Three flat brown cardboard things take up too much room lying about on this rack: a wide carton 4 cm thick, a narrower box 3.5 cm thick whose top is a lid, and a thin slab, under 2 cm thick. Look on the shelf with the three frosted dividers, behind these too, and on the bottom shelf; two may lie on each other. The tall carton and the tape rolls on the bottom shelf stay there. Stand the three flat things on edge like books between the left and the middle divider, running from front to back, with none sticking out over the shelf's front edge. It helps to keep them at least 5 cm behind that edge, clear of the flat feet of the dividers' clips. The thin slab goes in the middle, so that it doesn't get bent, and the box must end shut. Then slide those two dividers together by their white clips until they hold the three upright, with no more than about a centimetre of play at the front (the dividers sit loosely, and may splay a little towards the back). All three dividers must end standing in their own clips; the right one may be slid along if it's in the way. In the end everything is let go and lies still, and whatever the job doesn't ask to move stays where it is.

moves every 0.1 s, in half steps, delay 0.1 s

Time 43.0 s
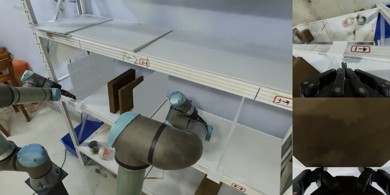C537 R578692449555576534447500585088 L377688500566570528436532570000

R470500482500494500500
R470500482
R470500482
R470498482
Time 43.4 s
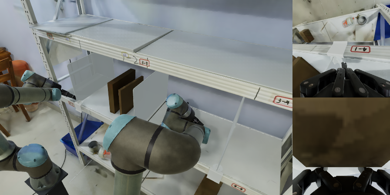C537 R572692446554576536444500583088 L377688500566570528436532570000

R470498482500498500500
R469500481
R470500482
R470500482498498501500
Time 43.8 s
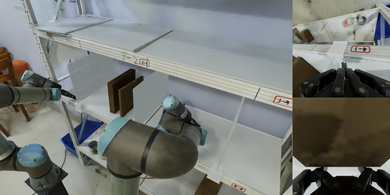C537 R567692443553576536444500583088 L377688500566570528436532570000

R471500481
R470502480
R471502481500498500500
R470500482
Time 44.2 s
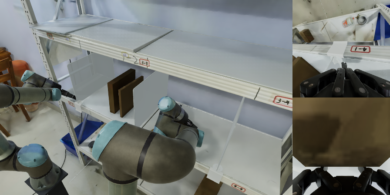C537 R562692440553577536443500582088 L377688500566570528436532570000

R471500481500496500500
R473500483
R475500483
R479500488
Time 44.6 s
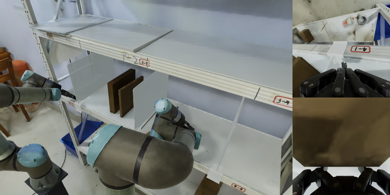C537 R557692437552577537442500581088 L377688500566570528436532570000

R490464493
R498430501
R502434503
R501470502
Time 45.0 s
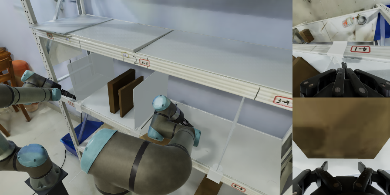C537 R556685437552577537442500581088 L377688500566570528436532570000

hold
hold
R475496493500496500500
R411488473497492502500
R327478441494484505500
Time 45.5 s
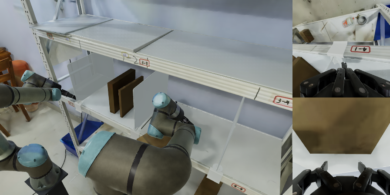C537 R551682436551577538440500580088 L377688500566570528436532570000

R268472400491480504500
R249476361490476503500
R268484335490474500500
R307492329492476499500
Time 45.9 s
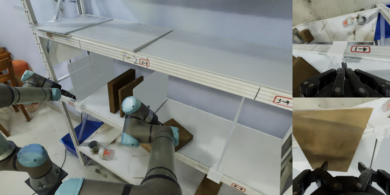C537 R508678413544581540429504571088 L377688500566570528436532570000

R362498348494480499500
R419502396496488498500
R467502452497494500500
R493502488
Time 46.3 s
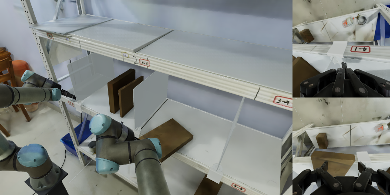C537 R490678393541581541423506563088 L377688500566570528436532570000

hold
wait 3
R500502500
R500506500494502499500
R503514500489504495500
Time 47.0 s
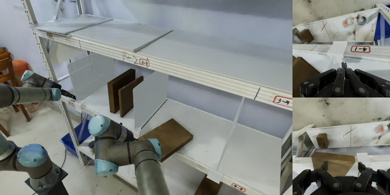C537 R490678392541582541423507563088 L377688500566570528436532570000

R504522499482508493500
R504528499477510489500
R505530496472512488500
R506532495467512485500
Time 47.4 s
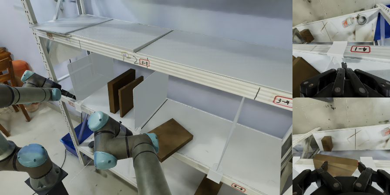C537 R491683392547584527428520566088 L377688500566570528436532570000

R508532494464514482500
R508532494462514476500
R508528494460514472500
R508522494460510470500
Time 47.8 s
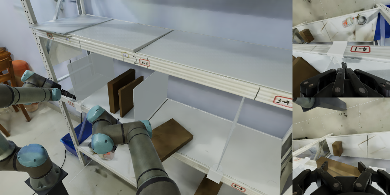C537 R492688391558581505436541565088 L377688500566570528436532570000

R508514497459508468500
R506510498460506465500
R504504505460504462500
R501502512462500461500
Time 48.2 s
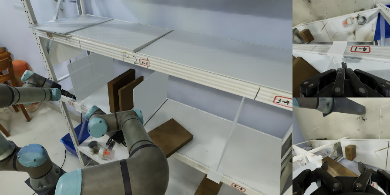C537 R494691390575563480453572551088 L377688500566570528436532570000

R499498518463496460500
R495496524463492460500
R491494529466490460500
R489494535468488464500
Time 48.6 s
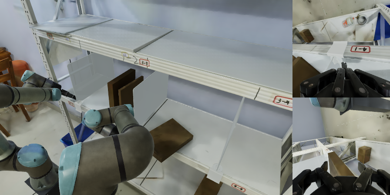C537 R493690394589536472472591530088 L377688500566570528436532570000

R487496539471488467500
R484498542473486470500
R481502541475486473500
R481504539479486478500
